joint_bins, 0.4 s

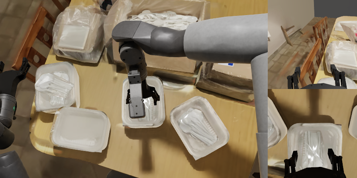R joints 99 18 -126 -77 24 -30 67, 358 -78 130, -35 4 -94, 23 97 -5, 72. L joints -8 16 -6 -102 -12 36 -14, 593 285 237, 95 -16 -26, -16 -99 0, 72. Camera 141 -48 916, 33 -2 -94, -30 -95 -9

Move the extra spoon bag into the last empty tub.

151 129 123 121 148 125 137 255 128 128 128 128 128 128 128 255
